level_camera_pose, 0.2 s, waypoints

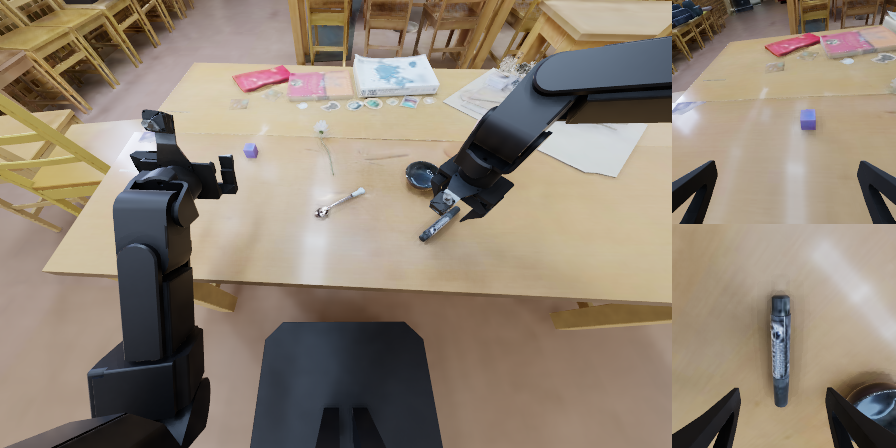R 229 357 243, 0 100 -1, -63 1 78, 60. L -260 294 315, -10 33 94, 99 15 6, 99. Base. Camera 437, -1 87 50, 100 1 0
R557589311500600499437501578060 L435573329490533594599515506099 B500500500

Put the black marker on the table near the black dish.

R558576311501600501437500578070 L435574329490534594599514506099
